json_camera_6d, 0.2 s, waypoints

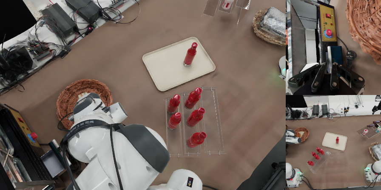R -367 247 886, -83 52 19, 34 20 92, 13. Camera 1018, 0 -38 -92
{"arm": {"position": [-0.367, 0.247, 0.886], "rotation": [-0.445, -0.828, 0.340, 0.336, 0.198, 0.921], "gripper": 0.013}}

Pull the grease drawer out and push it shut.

{"arm": {"position": [-0.363, 0.244, 0.888], "rotation": [-0.439, -0.831, 0.341, 0.334, 0.201, 0.921], "gripper": 0.000}}
